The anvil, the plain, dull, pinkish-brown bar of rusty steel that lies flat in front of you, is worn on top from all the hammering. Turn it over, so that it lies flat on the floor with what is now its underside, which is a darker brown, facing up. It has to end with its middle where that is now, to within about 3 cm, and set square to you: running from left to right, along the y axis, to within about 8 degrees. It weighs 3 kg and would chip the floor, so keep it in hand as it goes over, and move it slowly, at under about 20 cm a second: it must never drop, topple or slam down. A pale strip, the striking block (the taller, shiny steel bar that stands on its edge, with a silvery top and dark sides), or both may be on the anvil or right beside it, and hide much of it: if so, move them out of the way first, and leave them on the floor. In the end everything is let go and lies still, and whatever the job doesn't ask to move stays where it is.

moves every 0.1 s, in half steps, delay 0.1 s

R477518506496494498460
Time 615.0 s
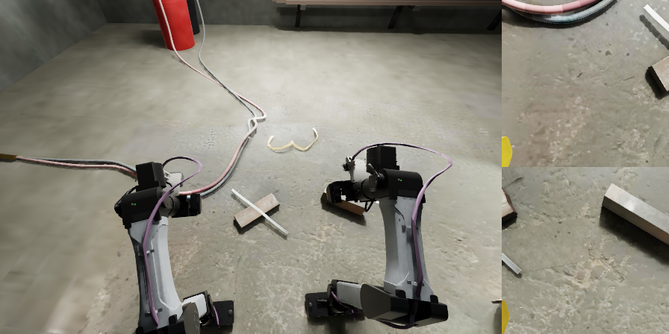C551 R577646340496589545600500509094 L441646329497588547600499509094

R455536514492486495460
R436552520488482495474
R454538522492488495495
R457538526494492495500
R453540528495490493500
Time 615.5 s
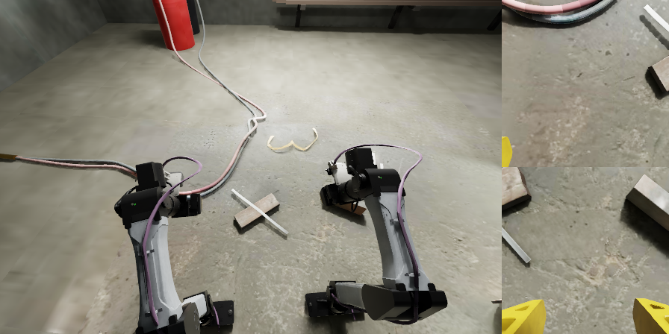C551 R568654341493592538598499520051 L441646329497588547600499509094

R437550528493486493500
R453540526495490493500
R455540526497490494500
R451542528497490494500
R437550528493484493500
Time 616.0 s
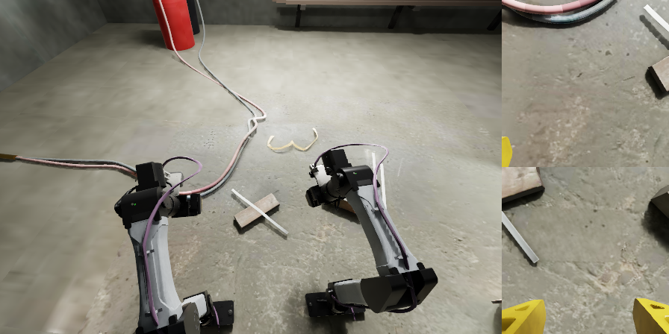C551 R558662345493595532595497530051 L441646329497588547600499509094

R451542526492490495500
R453542526494490495500
R450544524495488493500
R436552524493484493500
R450546522493488493500
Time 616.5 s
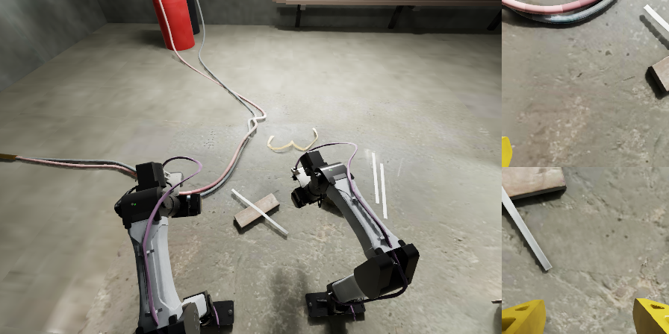C551 R546671348493597525591496541051 L441646329497588547600499509094

R452544524492488495500
R448540525494488495500
R433544528493484493500
R444530525496486496500
R445530527498486496500
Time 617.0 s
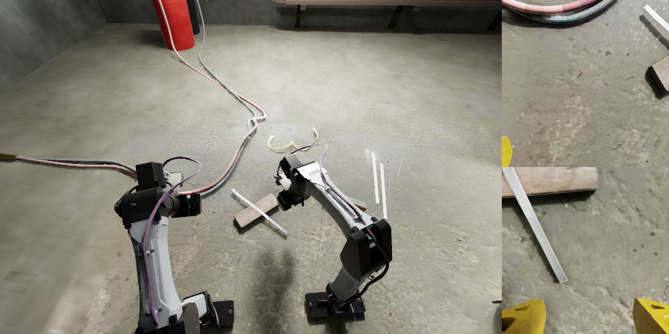C551 R535683351495599515586497551051 L441646329497588547600499509094

R445530527496486496500
R433540532494482495500
R444534525494484495500
R446536519494482495500
R442534519492480495500
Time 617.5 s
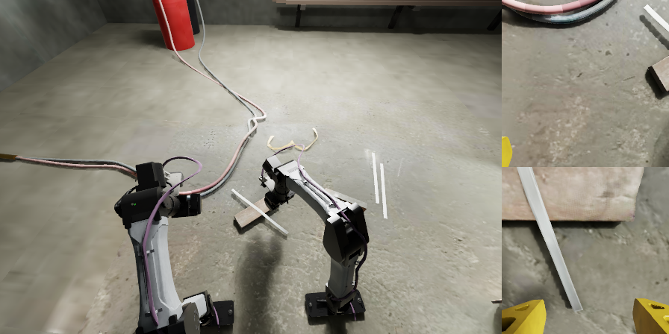C551 R524691355497600509581497559051 L441646329497588547600499509094

R434540522492478495500
R447538513490482495500
R457534504488484495500
R465524505490486495500
R465520505492486495500
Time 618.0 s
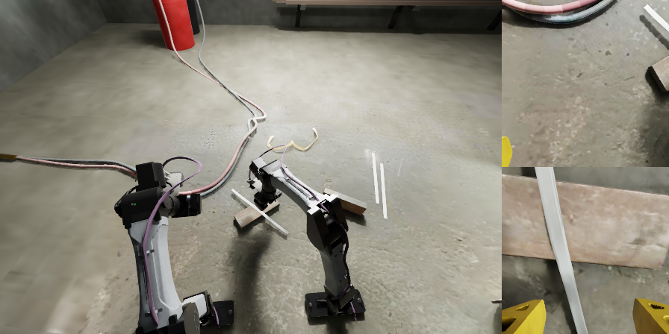C551 R514699360498600505574498567051 L441646329497588547600499509094

R468522499490488495500
R476522496490488495500
R480518494490490495500
R484514495490492495500
R484512495492492497500
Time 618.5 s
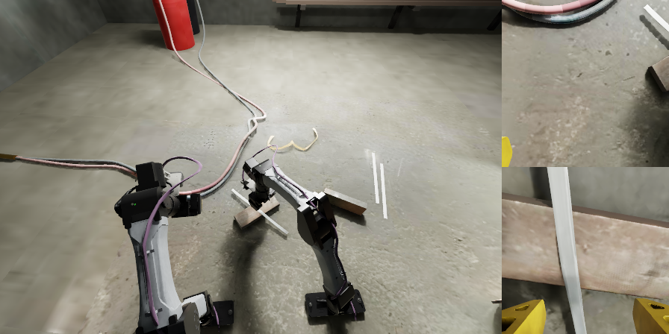C551 R509703362500600503570498571051 L441646329497588547600499509094

R483514492492492497500
R485516491490492497500
R485512493492492497500
R491510491492494497500
R495506488492496497500
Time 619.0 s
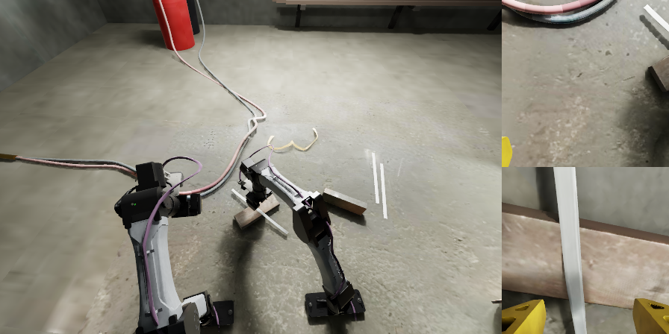C551 R506704363501600502568498573051 L441646329497588547600499509094

R495504488494496497500
R495504490494496499500
R495504490494496499500
R497504492494498499500
R499504494
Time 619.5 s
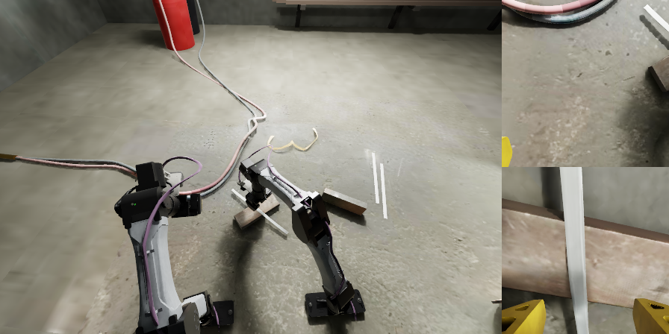C551 R506705362501600501567499574051 L441646329497588547600499509094

R498502496
hold
hold
hold
hold
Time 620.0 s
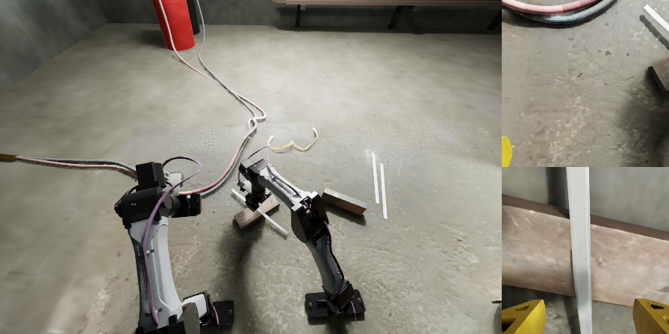C551 R506705361501600499567500574051 L441646329497588547600499509094

hold
R500506500502500500485
R498512498500500500485
R498518498500500500492
R499522494
R499528494
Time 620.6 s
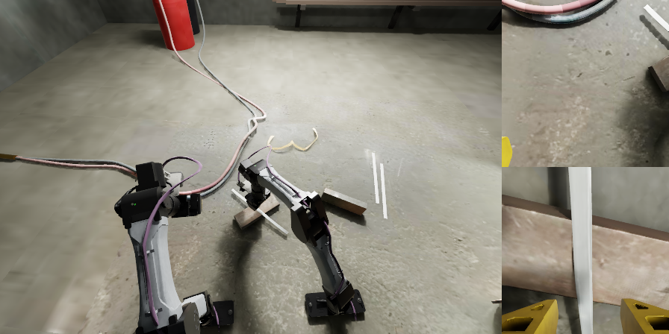C551 R505705361501600499567500574036 L441646329497588547600499509094

R498528496
R498528496
R498526498
R498526498
R498524500
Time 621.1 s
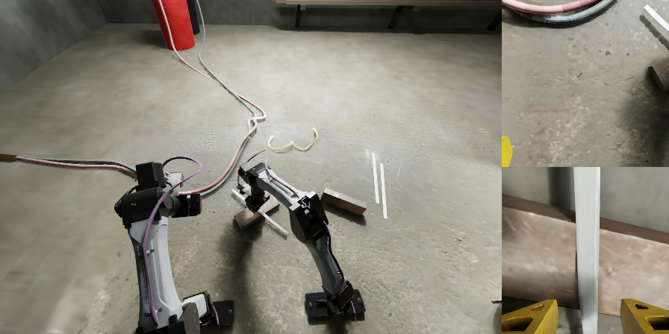C551 R505709360502600498566500575036 L441646329497588547600499509094

R500528500
R500526498
R500526498
R500526500
R502530498
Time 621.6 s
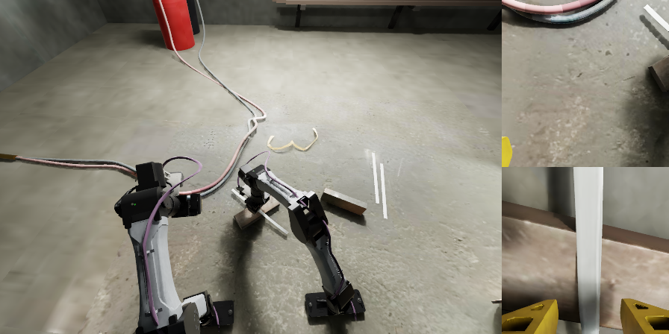C551 R505712360501600498566500575036 L441646329497588547600499509094

R502528498
R502528498
R502528498
R502528498
R502530498
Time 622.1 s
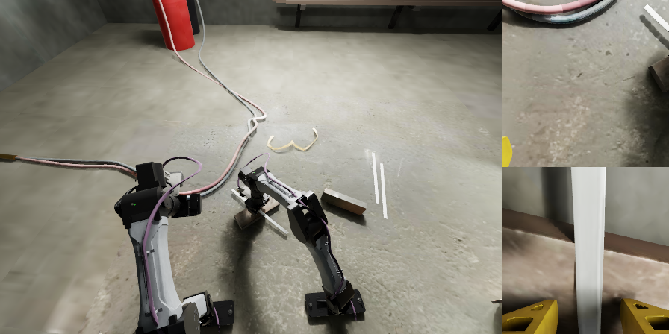C551 R505715360501600499566500575036 L441646329497588547600499509094

R500500500500500500500
hold
R500498500
hold
R498498502500500500464
R500500500500500500464
R500500500500500500485
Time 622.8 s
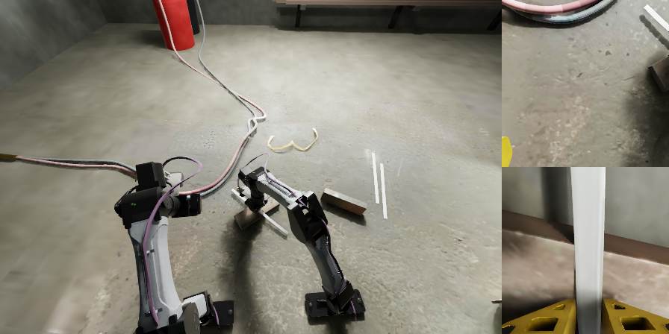C551 R505715361501600499566500575014 L441646329497588547600499509094

R502500500500500500488
R502500500500500500488
R502500500500500500488
R502480500
R502460500
R500432500
R500410502
R502430496
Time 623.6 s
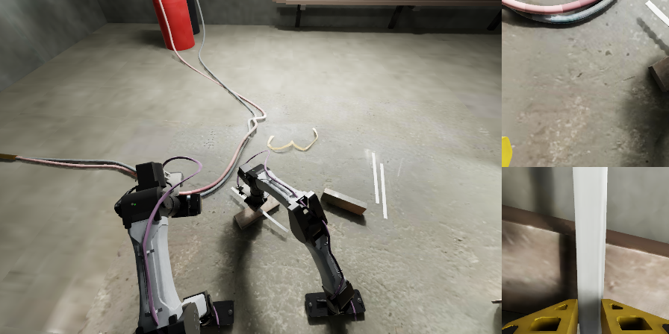C551 R504707362500600500566500575013 L441646329497588547600499509094

R509460491
R511488485494500495490
R509492489
R505492494
R502492498
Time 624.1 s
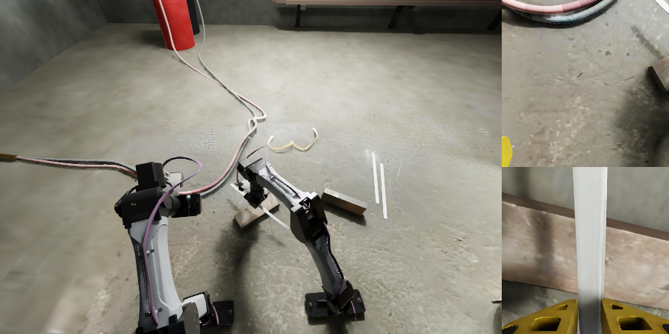C551 R504703361501600498566500575013 L441646329497588547600499509094

R502492500
R500492500
R500492502
R500494502
R500494502
R500494502
R500494502
R500494502
R500494502
R500494502
R500494502
R500494502
R500494502
R500494502
R500496502
hold
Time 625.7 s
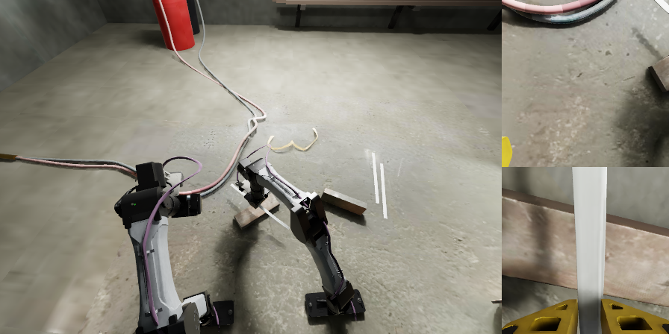C551 R505703360501600498566500575013 L441646329497588547600499509094

hold
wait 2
R508504475500486500490
R519506447500472500490
R525508424500458500490
R519506421502452502490
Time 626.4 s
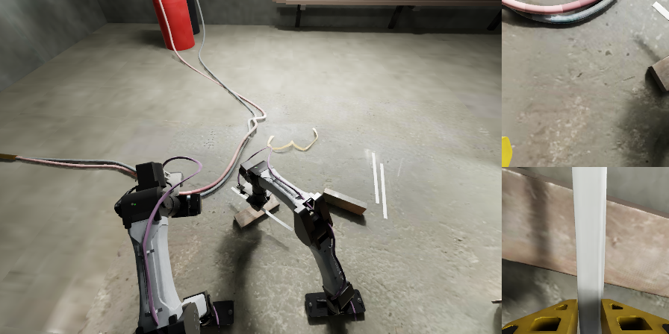C551 R509703353503600496559501581013 L441646329497588547600499509094

R513512427504448504490
R514518431504448502490
R516520429502448502490
R519520427502448502490
R521518426502448500490
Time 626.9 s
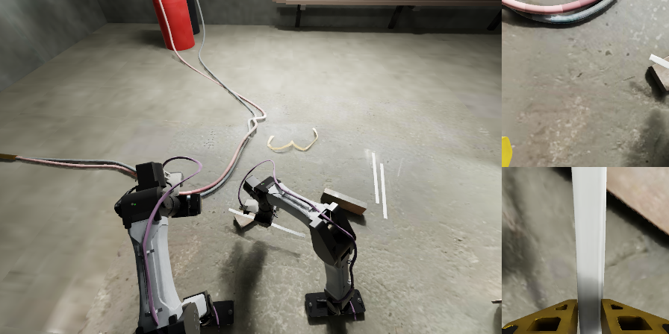C551 R513703338502600498534501594013 L441646329497588547600499509094

R521518426502448500490
R518524431502452500490
R518530437500454500490
R514544457500466498490
R508556473500476498490
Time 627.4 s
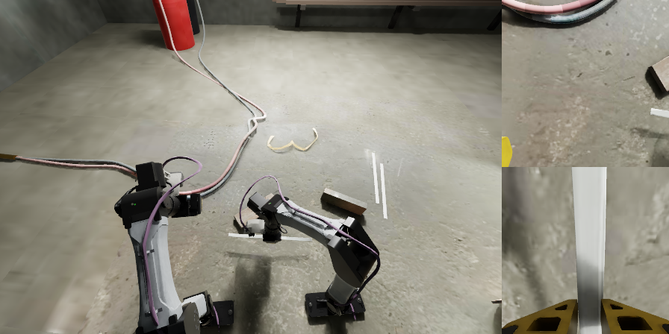C551 R517705323501600499504501600013 L441646329497588547600499509094

R503568488500486498490
R500576496500492498490
R498568502
R498562500
R500552498
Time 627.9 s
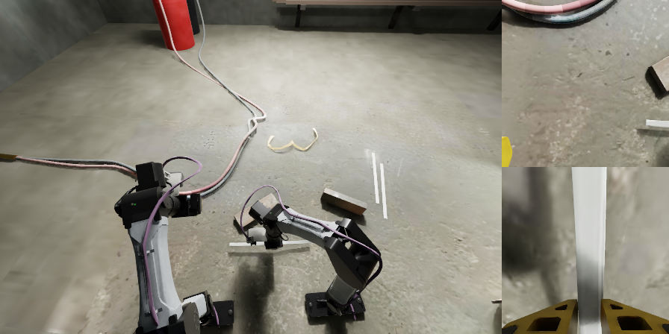C551 R518713321499600501496499600013 L441646329497588547600499509094

R504544496497500494490
R507536493495500493528 L516526505504514498500
R509534491495500491528 L529550513506526497500
R511532489493500491522 L535552513508530497500
R513502487493500491500 L540542520514534497500
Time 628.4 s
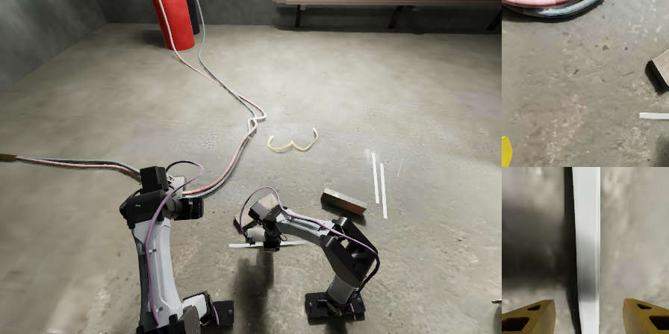C551 R516716323497600503496497600039 L442653329500590544600498504094

R513472485493500491500 L544536526520538496500
R511450489493500491500 L544538524520538496500
R512434505494496495540 L548544528520542496500
R514434517494492497540 L551550531523546494500
R521458514490490495536 L546538528520540496500
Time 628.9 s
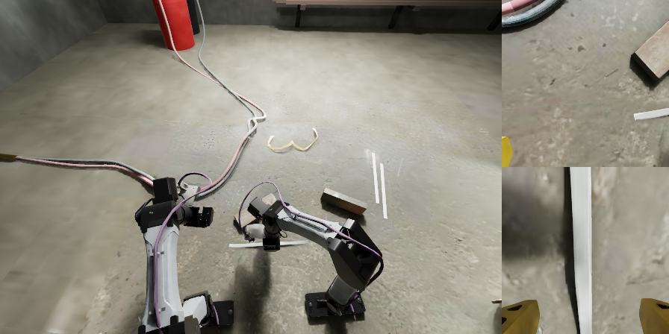C551 R516707324496600504495496600068 L449665331512587547599495484094

R527482533488484499516 L546536528523540494500
R526498547486478503508 L547534530525542494500
R523506554485476507500 L548538524523540494500
R517516562485472507500 L548540524521540494500
R513524561483468509500 L550538527523542494500
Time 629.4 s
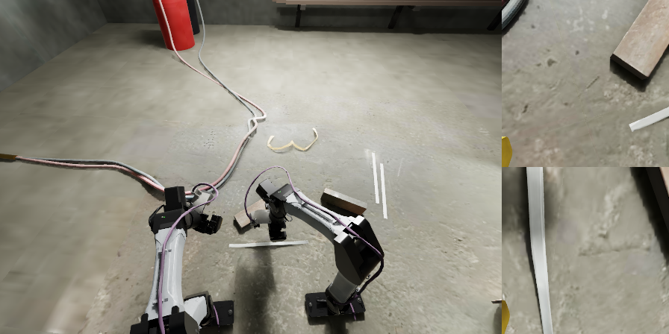C551 R520699336492600504488495599094 L456677334525584548593493463094

R510524563483468511500 L548540526521540494500
R512524565483466513500 L550546527519542494500
R512524565483466514500 L550550527519542492500
R509526559483466514500 L548548524519542492500
R509528559481466514500 L550548525519542492500
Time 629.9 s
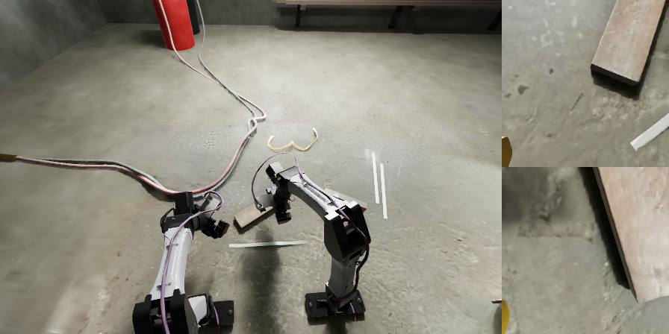C551 R523698353484599501472495596094 L464689337538580546582494443094

R509528555481466514500 L550544525519542492500
R509528551481468514500 L548540522519540492500
R508530525479476510500 L539526516517530493500
R507532513477478508500 L535520513515528493500
R503534506477480508500 L533516511515526493500
